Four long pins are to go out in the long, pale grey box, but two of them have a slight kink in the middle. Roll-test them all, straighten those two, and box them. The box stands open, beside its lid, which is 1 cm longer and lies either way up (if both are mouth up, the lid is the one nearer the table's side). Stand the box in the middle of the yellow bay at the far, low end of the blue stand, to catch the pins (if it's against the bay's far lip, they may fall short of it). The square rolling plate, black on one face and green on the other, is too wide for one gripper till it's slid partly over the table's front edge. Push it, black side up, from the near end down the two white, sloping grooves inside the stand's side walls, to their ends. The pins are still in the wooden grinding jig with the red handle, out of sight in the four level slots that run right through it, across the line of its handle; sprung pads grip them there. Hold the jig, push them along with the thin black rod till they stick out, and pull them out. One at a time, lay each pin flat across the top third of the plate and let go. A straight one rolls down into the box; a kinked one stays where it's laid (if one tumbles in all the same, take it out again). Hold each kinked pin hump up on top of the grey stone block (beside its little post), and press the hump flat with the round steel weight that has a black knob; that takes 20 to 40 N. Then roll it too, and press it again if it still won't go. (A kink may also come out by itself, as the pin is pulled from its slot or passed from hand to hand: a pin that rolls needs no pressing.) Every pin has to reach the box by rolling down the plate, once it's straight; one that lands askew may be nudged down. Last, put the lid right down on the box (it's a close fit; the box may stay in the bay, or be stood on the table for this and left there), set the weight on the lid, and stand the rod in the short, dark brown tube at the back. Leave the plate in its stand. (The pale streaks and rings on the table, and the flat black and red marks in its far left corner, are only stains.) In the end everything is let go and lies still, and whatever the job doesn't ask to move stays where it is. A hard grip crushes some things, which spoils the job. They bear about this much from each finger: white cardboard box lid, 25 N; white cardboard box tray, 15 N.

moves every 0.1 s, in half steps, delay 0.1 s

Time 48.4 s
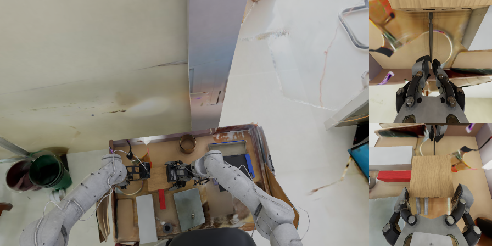C568 R477811301416553487485499599111e575742254 L436814299505600500514500401005e401714236

L554498508e525498527
L556498509
L546500506
L534500504
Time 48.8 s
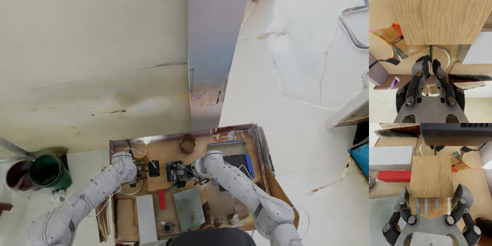C568 R477811301416553487485499599111e575742254 L446814301504600501514500401005e404714240

L482500495
L438500489
L411502486
L413502484
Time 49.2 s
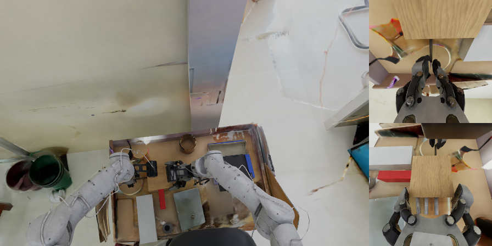C568 R477811301416553487485499599111e575742254 L441814300505600501514501401005e403713239

L449502512
L480504539
L516502535
L529498517
